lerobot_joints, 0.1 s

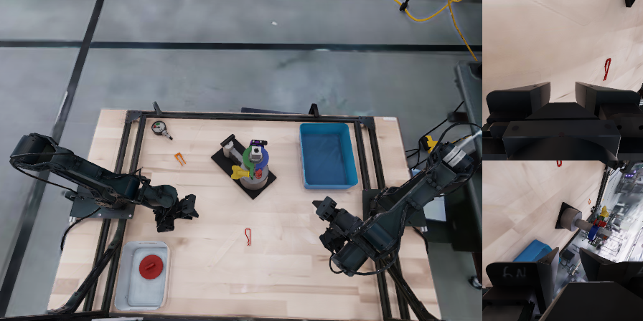R joints 45 82 58 -70 55 -16, -45 -204 186, 62 53 -57, 17 63 76, 31. L joints -9 64 14 4 0 80, -52 188 50, -13 -68 -72, 4 -73 68, 27. Camera -297 23 1031, 42 1 -91, 3 -100 1
{"right_j1.pos": 45.1, "right_j2.pos": 81.6, "right_j3.pos": 57.7, "right_j4.pos": -70.5, "right_j5.pos": 54.7, "right_j6.pos": -16.4, "right_grip.pos": 39, "left_j1.pos": -9.4, "left_j2.pos": 64.0, "left_j3.pos": 14.2, "left_j4.pos": 3.9, "left_j5.pos": 0.1, "left_j6.pos": 79.6, "left_grip.pos": 34}

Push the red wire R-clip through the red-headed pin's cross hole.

{"right_j1.pos": 44.7, "right_j2.pos": 82.4, "right_j3.pos": 58.3, "right_j4.pos": -70.6, "right_j5.pos": 54.2, "right_j6.pos": -16.8, "right_grip.pos": 40, "left_j1.pos": -9.4, "left_j2.pos": 64.0, "left_j3.pos": 14.2, "left_j4.pos": 3.9, "left_j5.pos": 0.1, "left_j6.pos": 79.6, "left_grip.pos": 34}
